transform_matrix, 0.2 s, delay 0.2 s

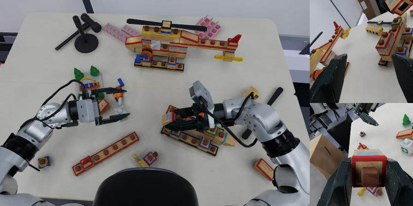R 240 -39 206, -7 96 -27, 88 -7 -47, 31. L 290 77 201, 24 -96 -16, -86 -14 -49, 55. Camera 63 -5 700, 42 1 -91, 1 -100 0
right matrix: 0.466 0.882 -0.069 0.240 0.267 -0.065 0.961 -0.039 0.844 -0.466 -0.266 0.206; gripper: 0.031
left matrix: -0.443 -0.863 0.242 0.290 -0.256 -0.136 -0.957 0.077 0.859 -0.486 -0.161 0.201; gripper: 0.055

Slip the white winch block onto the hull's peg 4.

right matrix: 0.436 0.900 -0.028 0.245 0.522 -0.227 0.822 -0.081 0.734 -0.373 -0.568 0.186; gripper: 0.000
left matrix: -0.159 -0.921 0.355 0.300 -0.430 -0.259 -0.865 0.091 0.889 -0.290 -0.356 0.178; gripper: 0.056
